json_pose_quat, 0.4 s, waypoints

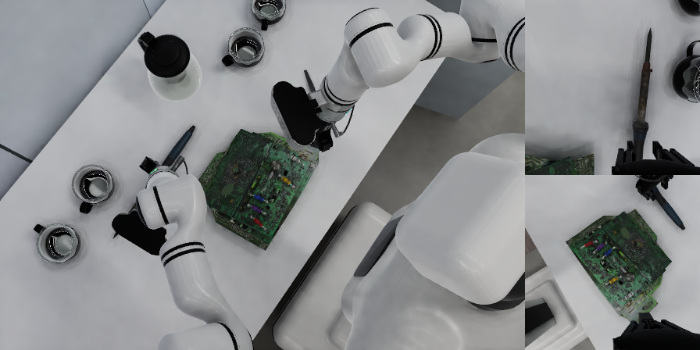R 270 -118 141, 9 15 -98, 86 -52 0, 0. L 480 79 39, 37 -16 -91, 93 6 37, 26. Camera 187 144 1024, 12 -17 -98, -82 -57 0
{"right": {"position": [0.270, -0.118, 0.141], "rotation": [0.043, -0.868, -0.489, -0.076], "gripper": 0.000}, "left": {"position": [0.480, 0.079, 0.039], "rotation": [0.195, 0.680, 0.703, 0.073], "gripper": 0.026}}

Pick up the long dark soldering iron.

{"right": {"rotation": [0.043, -0.868, -0.490, -0.076]}, "left": {"position": [0.485, 0.073, 0.022], "rotation": [0.196, 0.689, 0.695, 0.066]}}
